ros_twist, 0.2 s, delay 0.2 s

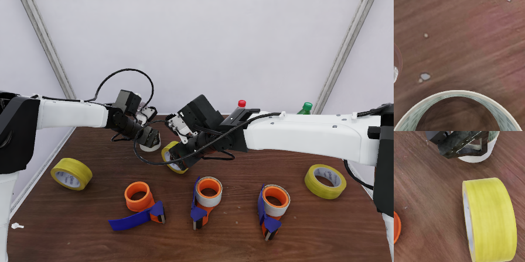R 343 52 142, 46 49 -74, 74 -67 1, 65. L 505 190 55, 51 -29 -81, -47 -88 3, 78. Camera -80 6 575, 77 0 -63, 0 -100 0

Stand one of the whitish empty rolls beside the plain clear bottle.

right_twist: {linear: {x: 0.011, y: -0.005, z: -0.009}, angular: {x: -0.04, y: 0.02, z: 0.02}}
right_gripper: {position: 0.066}
left_twist: {linear: {x: 0.001, y: -0.003, z: -0.008}, angular: {x: 0.00, y: 0.00, z: 0.00}}
left_gripper: {position: 0.072}
